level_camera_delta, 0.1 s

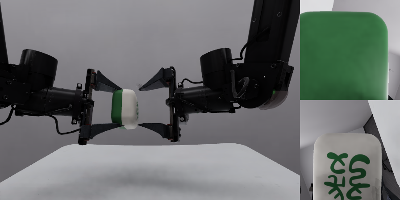R -17 28 381, -91 13 40, -2 94 -34, 88. L -70 30 370, 91 14 39, 0 -94 35, 78. Camera 203, 0 3 100, 100 1 0

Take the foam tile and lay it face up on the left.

R475508509498502498500 L500500500500500500495
